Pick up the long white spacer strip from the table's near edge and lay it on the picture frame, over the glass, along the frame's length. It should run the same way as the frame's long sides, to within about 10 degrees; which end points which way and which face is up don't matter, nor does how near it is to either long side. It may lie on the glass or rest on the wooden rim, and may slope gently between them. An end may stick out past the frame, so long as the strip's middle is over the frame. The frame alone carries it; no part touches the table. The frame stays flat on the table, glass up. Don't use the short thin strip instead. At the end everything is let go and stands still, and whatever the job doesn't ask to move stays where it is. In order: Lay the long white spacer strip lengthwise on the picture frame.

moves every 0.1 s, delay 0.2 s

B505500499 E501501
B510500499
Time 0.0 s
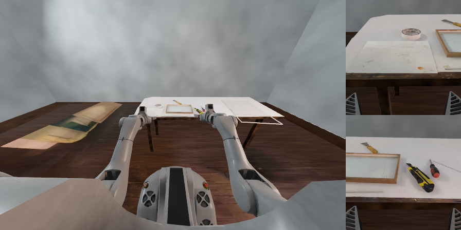C530 R563610438500542591600501499119e551591283 L444618437497547588600500503119e436592282 E500530

B515500500
B519500500
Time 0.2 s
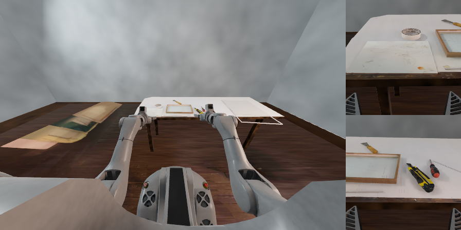C530 R563610438500542591600501499119e551591283 L444618437497547588600500503119e436592282 E500530

B520500500
B521500500
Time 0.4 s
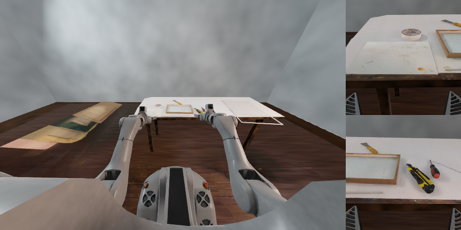C530 R563610438500542591600501499119e551591283 L444618437497547588600500503119e436592282 E500530

B521500500
B521500500
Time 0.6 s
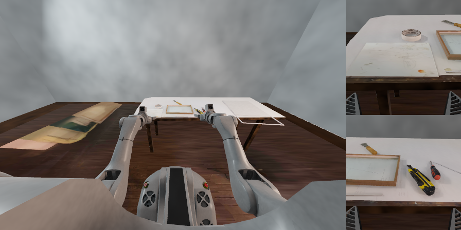C530 R563610438500542591600501499119e551591283 L444618437497547588600500503119e436592282 E500530

B521500500
B521500500
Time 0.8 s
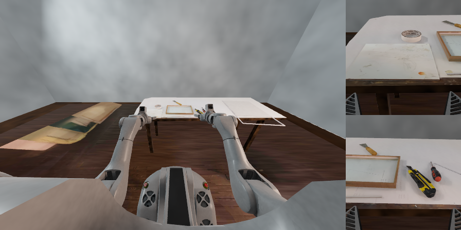C530 R563610438500542591600501499119e551591283 L444618437497547588600500503119e436592282 E500530

B521500500
B521500500
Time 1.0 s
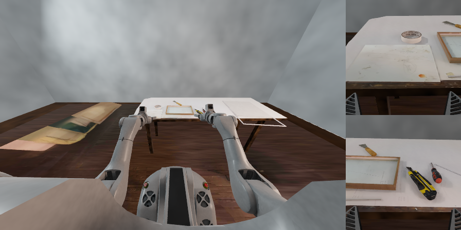C530 R563610438500542591600501499119e551591283 L444618437497547588600500503119e436592282 E500530

B521500500
B521500500
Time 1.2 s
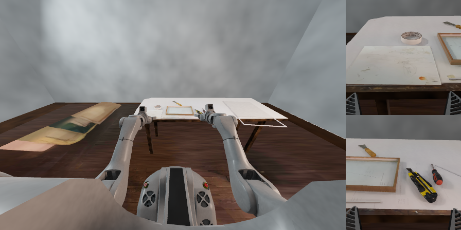C530 R563610438500542591600501499119e551591283 L444618437497547588600500503119e436592282 E500530

B521500500
B521500500
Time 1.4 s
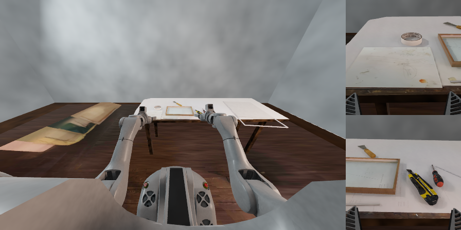C530 R563610438500542591600501499119e551591283 L444618437497547588600500503119e436592282 E500530

B521500500
B521500500
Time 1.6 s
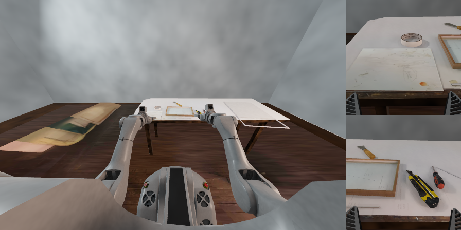C530 R563610438500542591600501499119e551591283 L444618437497547588600500503119e436592282 E500530

B521500500
B521500500
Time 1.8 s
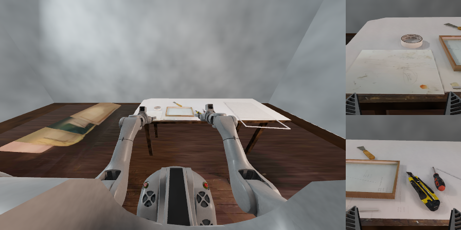C530 R563610438500542591600501499119e551591283 L444618437497547588600500503119e436592282 E500530

B521500500
B521500500
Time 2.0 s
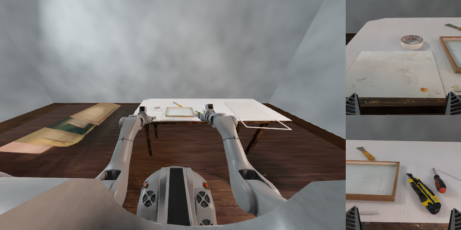C530 R563610438500542591600501499119e551591283 L444618437497547588600500503119e436592282 E500530

B521500500
B521500500
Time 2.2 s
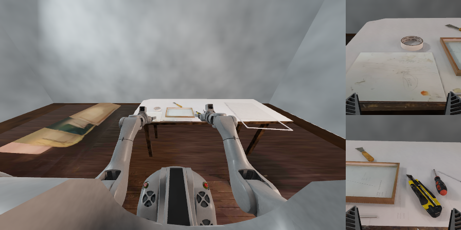C530 R563610438500542591600501499119e551591283 L444618437497547588600500503119e436592282 E500530

B521500500
B521500500
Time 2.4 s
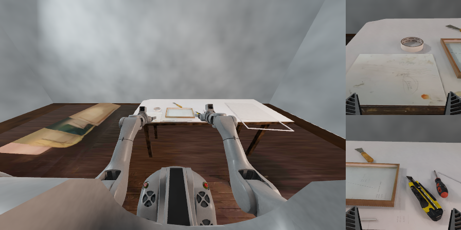C530 R563610438500542591600501499119e551591283 L444618437497547588600500503119e436592282 E500530

B521500500
B521500500
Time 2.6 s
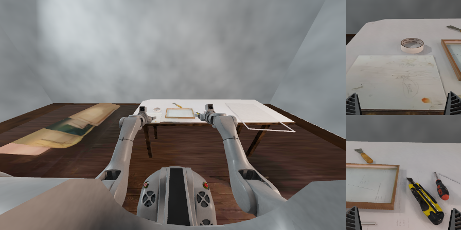C530 R563610438500542591600501499119e551591283 L444618437497547588600500503119e436592282 E500530

B522500500
B522500500
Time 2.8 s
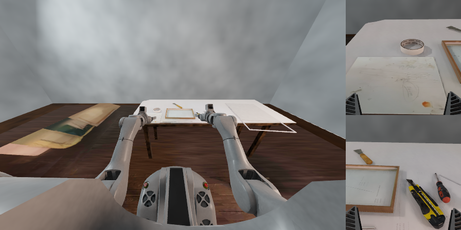C530 R563610438500542591600501499119e551591283 L444618437497547588600500503119e436592282 E500530

B522500500
B521500500
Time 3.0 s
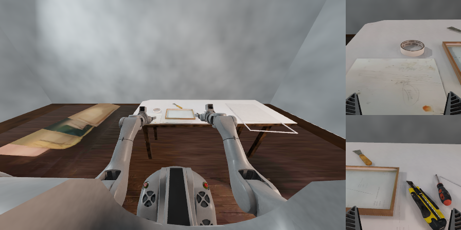C530 R563610438500542591600501499119e551591283 L444618437497547588600500503119e436592282 E500530

B521500500
B521500500
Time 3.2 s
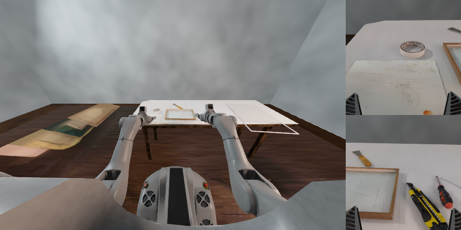C530 R563610438500542591600501499119e551591283 L444618437497547588600500503119e436592282 E500530

B521500500
B521500500
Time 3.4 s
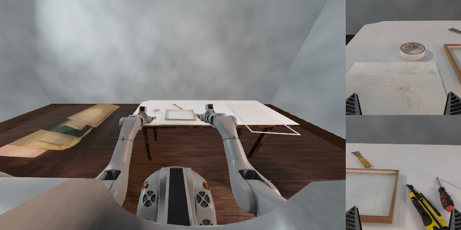C530 R563610438500542591600501499119e551591283 L444618437497547588600500503119e436592282 E500530

B521500500
B521500500
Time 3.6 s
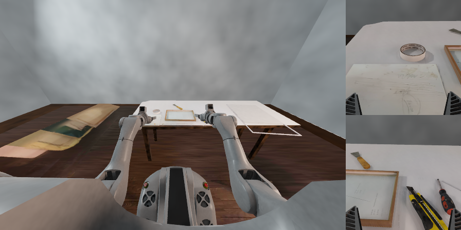C530 R563610438500542591600501499119e551591283 L444618437497547588600500503119e436592282 E500530

B521500500
B521500500
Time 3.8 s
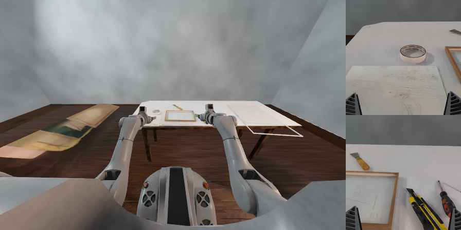C530 R563610438500542591600501499119e551591283 L444618437497547588600500503119e436592282 E500530

B521500500
B521500500
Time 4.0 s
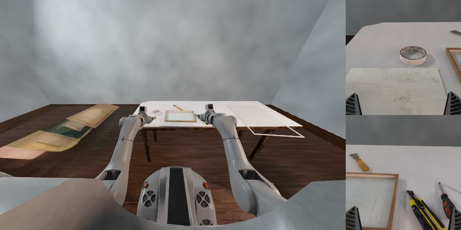C530 R563610438500542591600501499119e551591283 L444618437497547588600500503119e436592282 E500530

B521500500
B521500500
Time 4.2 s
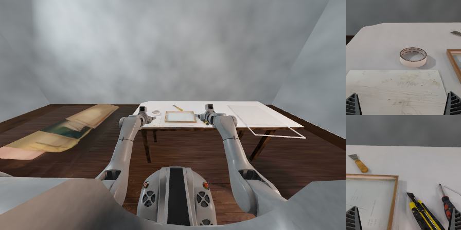C530 R563610438500542591600501499119e551591283 L444618437497547588600500503119e436592282 E500530

B521500500
B521500500
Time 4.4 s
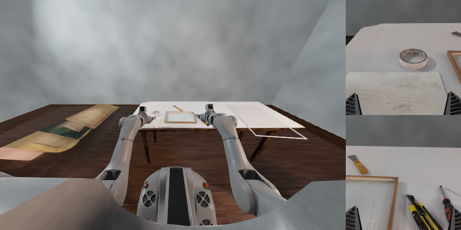C530 R563610438500542591600501499119e551591283 L444618437497547588600500503119e436592282 E500530

B521500500
B521500500
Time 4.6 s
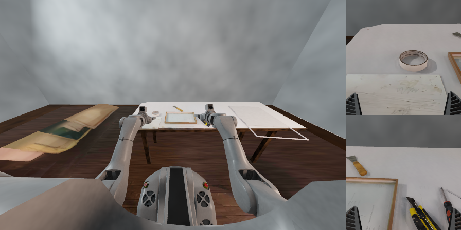C530 R563610438500542591600501499119e551591283 L444618437497547588600500503119e436592282 E500530

B521500500
B521500500
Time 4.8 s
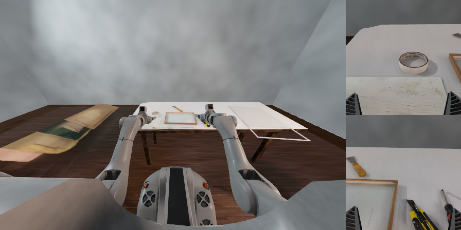C530 R563610438500542591600501499119e551591283 L444618437497547588600500503119e436592282 E500530

B521500500
B521500500
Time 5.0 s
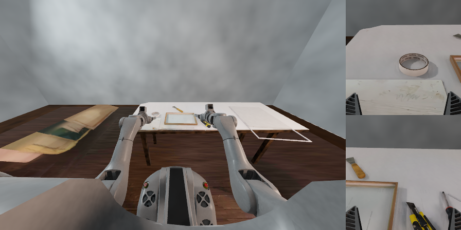C530 R563610438500542591600501499119e551591283 L444618437497547588600500503119e436592282 E500530

B521500500
B521500500
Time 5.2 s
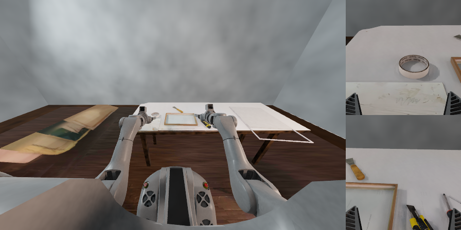C530 R563610438500542591600501499119e551591283 L444618437497547588600500503119e436592282 E500530

B521500500
B521500500
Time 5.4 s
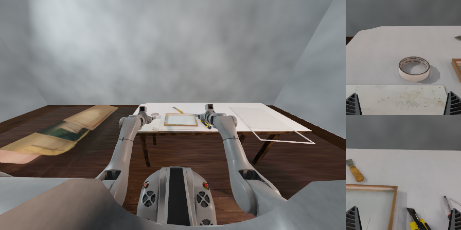C530 R563610438500542591600501499119e551591283 L444618437497547588600500503119e436592282 E500530

B521500500
B522500500
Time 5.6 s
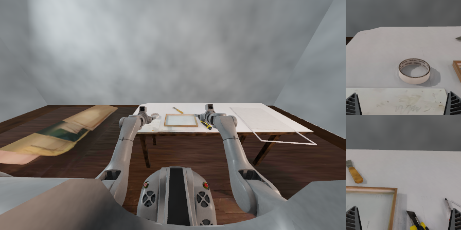C530 R563610438500542591600501499119e551591283 L444618437497547588600500503119e436592282 E500530

B522500500
B522500500
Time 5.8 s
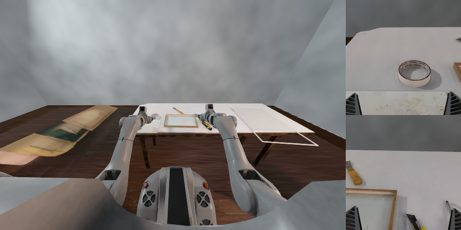C530 R563610438500542591600501499119e551591283 L444618437497547588600500503119e436592282 E500530

B521500500
B521500500
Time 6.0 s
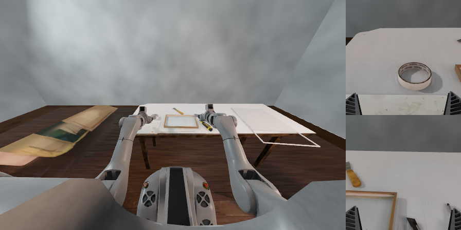C530 R563610438500542591600501499119e551591283 L444618437497547588600500503119e436592282 E500530

B521500500
B521500500
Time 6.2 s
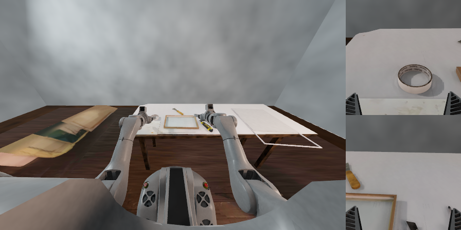C530 R563610438500542591600501499119e551591283 L444618437497547588600500503119e436592282 E500530

B521500500
B521500500
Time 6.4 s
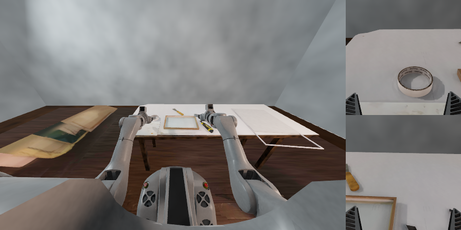C530 R563610438500542591600501499119e551591283 L444618437497547588600500503119e436592282 E500530

B521500500
B521500500
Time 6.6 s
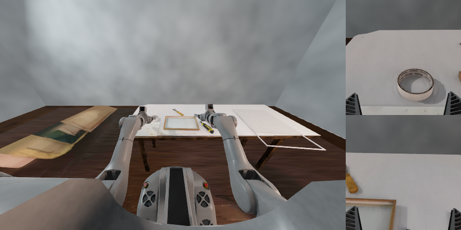C530 R563610438500542591600501499119e551591283 L444618437497547588600500503119e436592282 E500530

B521500500
B521500500
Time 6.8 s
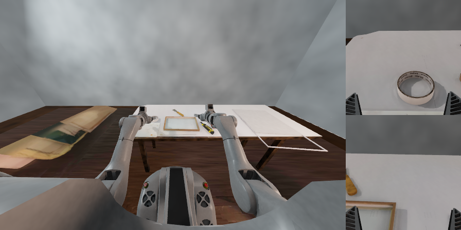C530 R563610438500542591600501499119e551591283 L444618437497547588600500503119e436592282 E500530

B521500500
B521500500
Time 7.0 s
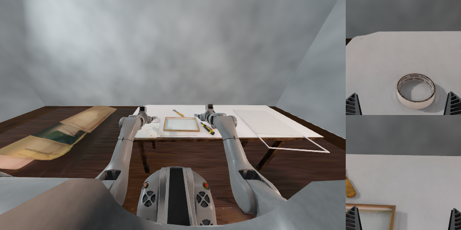C530 R563610438500542591600501499119e551591283 L444618437497547588600500503119e436592282 E500530

B521500500
B521500500
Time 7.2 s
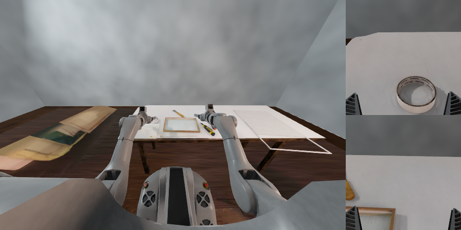C530 R563610438500542591600501499119e551591283 L444618437497547588600500503119e436592282 E500530

B521500500
B521500500
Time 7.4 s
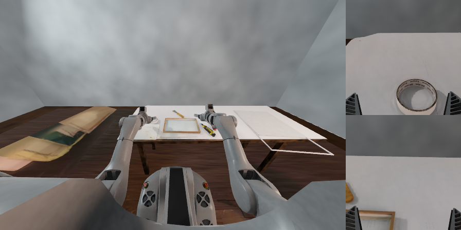C530 R563610438500542591600501499119e551591283 L444618437497547588600500503119e436592282 E500530

B521500500
B521500500
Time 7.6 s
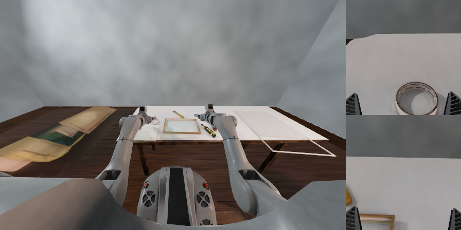C530 R563610438500542591600501499119e551591283 L444618437497547588600500503119e436592282 E500530

B521500500
B521500500
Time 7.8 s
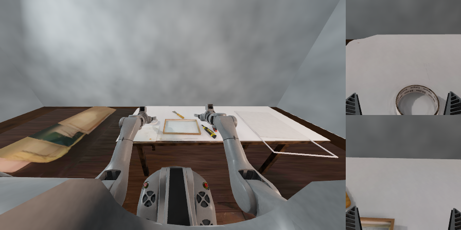C530 R563610438500542591600501499119e551591283 L444618437497547588600500503119e436592282 E500530

B521500500
B521500500
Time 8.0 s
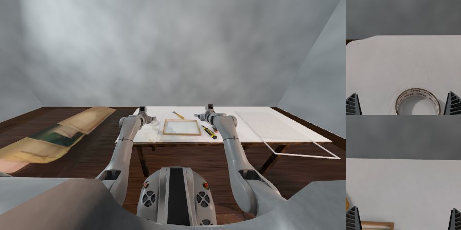C530 R563610438500542591600501499119e551591283 L444618437497547588600500503119e436592282 E500530

B521500500
B521500500
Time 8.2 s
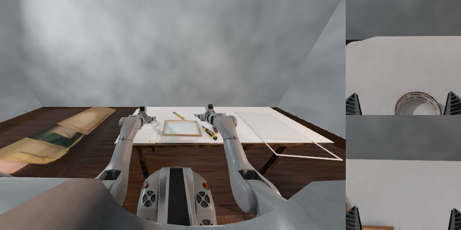C530 R563610438500542591600501499119e551591283 L444618437497547588600500503119e436592282 E500530

B521500500
B522500500
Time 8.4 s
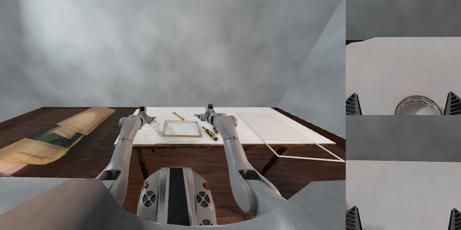C530 R563610438500542591600501499119e551591283 L444618437497547588600500503119e436592282 E500530

B522500500
B522500500
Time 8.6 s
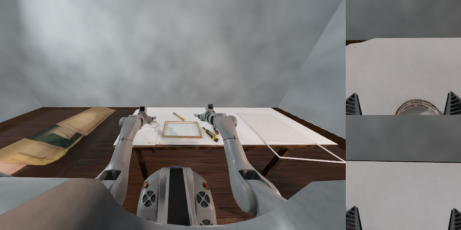C530 R563610438500542591600501499119e551591283 L444618437497547588600500503119e436592282 E500530

B521500500
B521500500
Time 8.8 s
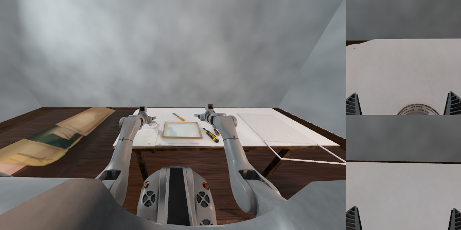C530 R563610438500542591600501499119e551591283 L444618437497547588600500503119e436592282 E500530

B521500500
B516500500
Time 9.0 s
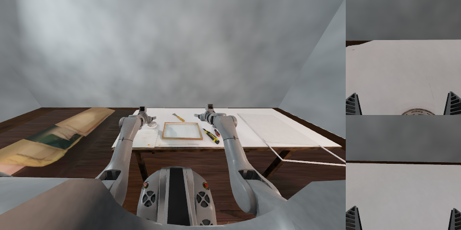C530 R563610438500542591600501499119e551591283 L444618437497547588600500503119e436592282 E500530

B511500500
B507500500
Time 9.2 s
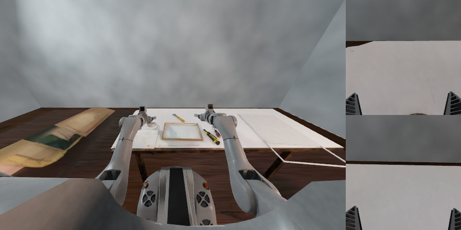C530 R563610438500542591600501499119e551591283 L444618437497547588600500503119e436592282 E500530

hold
hold
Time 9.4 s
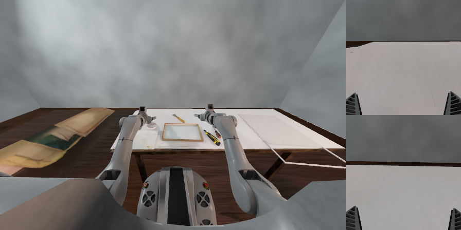C530 R563610438500542591600501499119e551591283 L444618437497547588600500503119e436592282 E500530

hold
hold
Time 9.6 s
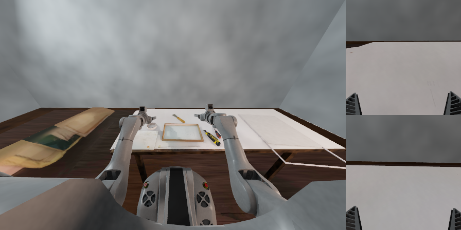C530 R563610438500542591600501499119e551591283 L444618437497547588600500503119e436592282 E500530

hold
L503499497498503502489
L505498494496506504489
L507495490493511506488
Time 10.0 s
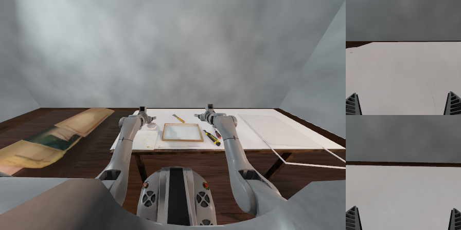C530 R563610438500542591600501499119e551591283 L444618437498547588600501502116e436592282 E500530

L508493488492514508493
L507492487492514509489
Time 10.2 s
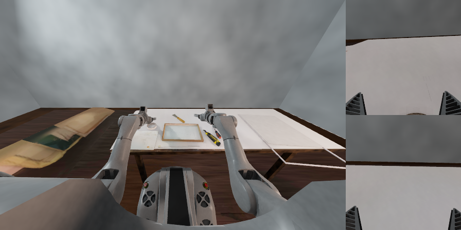C530 R563610438500542591600501499119e551591283 L446619435501551586600504496105e433590283 E500530

L507492487491514509493
L507492487491514509489
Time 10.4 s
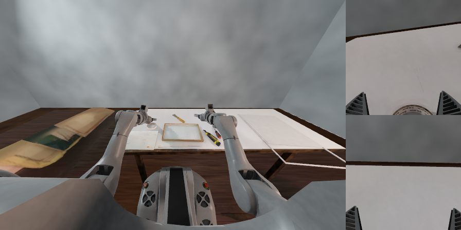C530 R563610438500542591600501499119e551591283 L448618433506555583599507488099e428588285 E500530

L505491488492514510493
L506492487492514510489
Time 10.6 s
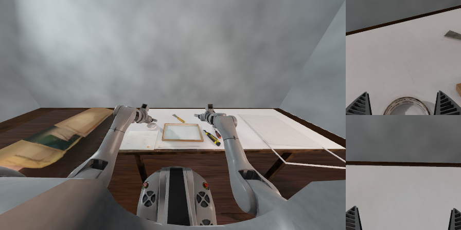C530 R563610438500542591600501499119e551591283 L452618429513562577596513474090e420582289 E500530

L504491487491513509493
L503491488491513509489
